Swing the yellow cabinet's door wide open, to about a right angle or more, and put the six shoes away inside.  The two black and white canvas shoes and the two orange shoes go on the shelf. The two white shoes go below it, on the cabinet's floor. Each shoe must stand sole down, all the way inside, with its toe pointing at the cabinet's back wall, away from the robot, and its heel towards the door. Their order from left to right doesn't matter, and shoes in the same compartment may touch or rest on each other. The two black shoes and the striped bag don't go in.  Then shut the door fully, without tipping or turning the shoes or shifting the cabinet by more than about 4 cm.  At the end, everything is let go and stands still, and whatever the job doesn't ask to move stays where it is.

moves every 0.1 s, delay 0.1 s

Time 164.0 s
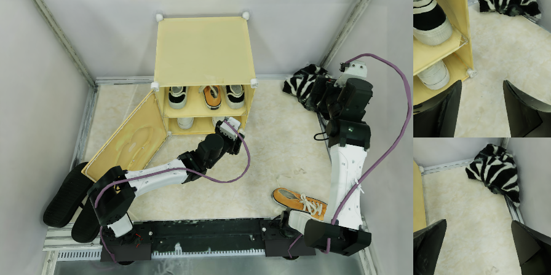C562 R598656372523536591597502475086 L533695361564512576577496436057

L542523467499529508522
L543525464499530508521
L537523469499526508516
L538526465499529508500
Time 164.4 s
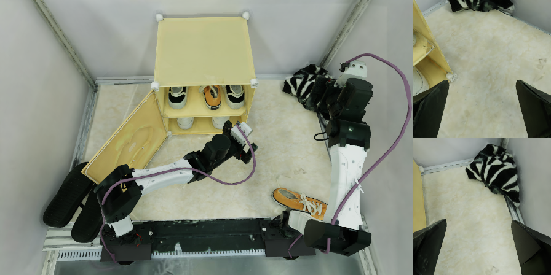C562 R598656372523536591597502475086 L544697354577514563563497423085

L538529462499531509500
L532526468499527508500
L533529464499529508500
L533532460499531508500
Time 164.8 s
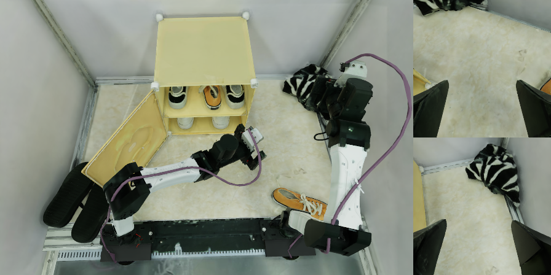C562 R598656372523536591597502475086 L553700348586518547548499412085

L528528465499527507500
L529532461499529507500
L528534457499530507500
L524529463500527506500
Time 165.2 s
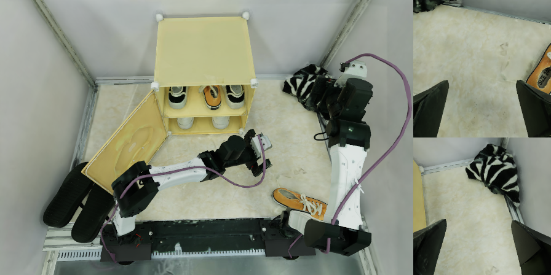C562 R598656372523536591597502475086 L560705341593521531531500405085

L525532459500529505500
L524534456499531505500
L521529461499527504500
L520532457499528504500
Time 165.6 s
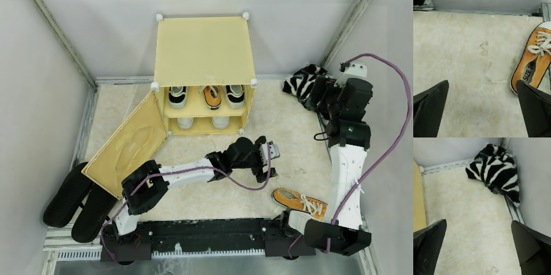C562 R598656372523536591597502475086 L568709333596523513513501401085

L517532456499528504500
L517529457499528503500
L514529460499526503500
L510528463499523503500
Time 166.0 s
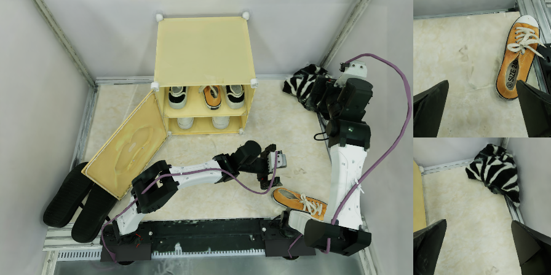C562 R598656372523536591597502475086 L574714324597524496495502400085

L507526467499520503500
L505523471499518502500
L504522474499516502500
L503522476499515502500
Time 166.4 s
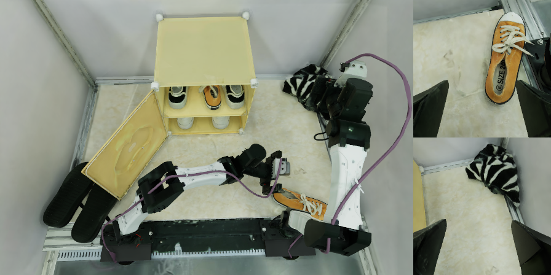C562 R598656372523536591597502475086 L576717319596525486485502401085

L503521478499514502500
L503521478499514502500
L503520478498514502500
L501519480498513502500
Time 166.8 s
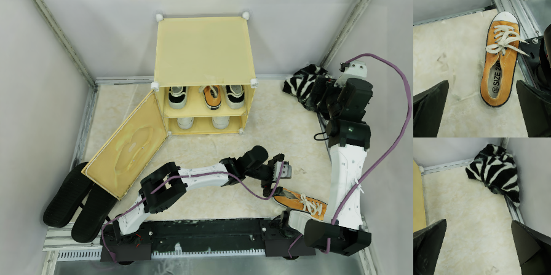C562 R598656372523536591597502475086 L578718316595525482481503402085

L500519482498512502500
L498518484498511502500
L498518485498510502500
L498518486498510502500
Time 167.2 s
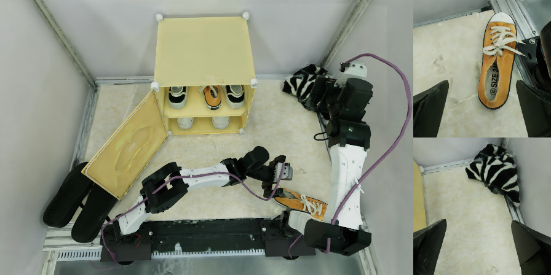C562 R598656372523536591597502475086 L578719315595525479478503402085

L498518486498510503500
L498518486498510502500
L498518486498510502500
L498518486498510503500
L498518486498510503500
L498518486498509503500
L498518486498509503500
L498519486498509503500
L500500500500500500500
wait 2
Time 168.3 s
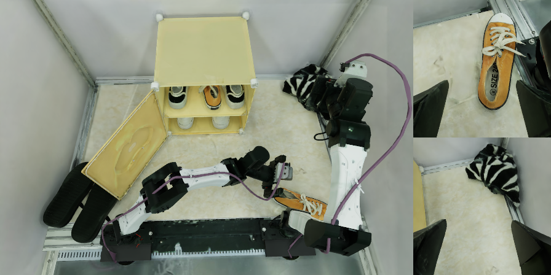C562 R598656372523536591597502475086 L578718315595525479478503403085

L499500495499503500500
L499500493499505500500
L499500492499505500500
L499500492499505500500
L501508489498507499500
L503516486497509499500
L505526483496512499500
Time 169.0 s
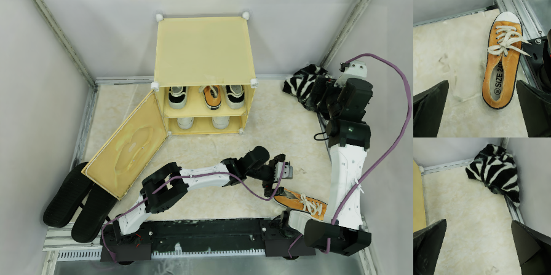C562 R598656372523536591597502475086 L579719317595525483481504402085

L506538479495514499500
L507548476495515501500
L507550475494516501500
L508544475495515501500
